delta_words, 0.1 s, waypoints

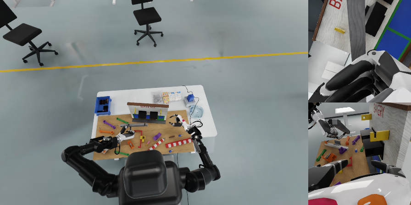R 131 1068 430, -97 22 13, 16 8 98, 41, tips -25 114 190, -27 173 197, -32 130 140, -50 131 137, -69 135 136. L -206 1121 404, 18 6 98, 41 90 -13, 20, tips 25 126 189, 26 168 194, 33 132 138, 50 134 137, 68 137 134. Camera 1314, 0 87 49, 100 0 0

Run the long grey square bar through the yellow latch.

R left 89 down 28 near 40 tipnear 9 ccw 7 tipleft 14 close 7t500502500i500498500 L right 85 down 23 near 38 tipnear 13 ccw 12 tipright 6 close 20t500500500
